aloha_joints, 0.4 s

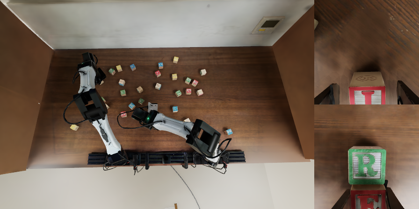R joints 61 115 78 -47 13 62, 222 73 31, 25 -1 -97, 2 -100 2, 29. L joints 18 140 118 -55 -6 -21, 496 431 28, 17 17 -97, 67 -74 -1, 54. Camera 38 53 933, 30 0 -95, -1 -100 0
[0.312, 2.438, 2.064, -0.968, -0.105, -0.366, 0.55, 1.068, 2.009, 1.361, -0.820, 0.233, 1.089, 0.29]

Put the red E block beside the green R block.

[0.312, 2.439, 2.064, -0.968, -0.105, -0.366, 0.51, 1.068, 2.009, 1.356, -0.816, 0.233, 1.087, 0.00]
